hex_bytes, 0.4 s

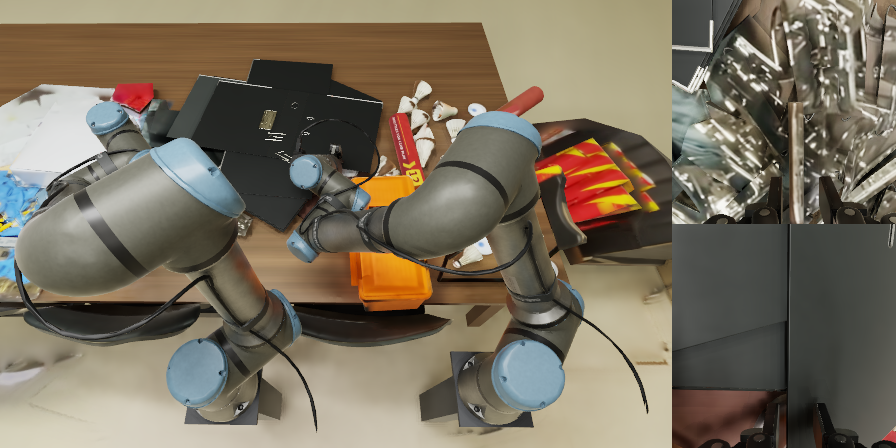R 0 955 723, 23 74 63, 14 -67 73, 26. L -469 894 568, 0 100 -1, -2 -1 -100, 27. Camera 993, -1 88 48, 100 1 0

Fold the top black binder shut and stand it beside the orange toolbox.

7FB81280A800800800FF480880467C800800800AEE
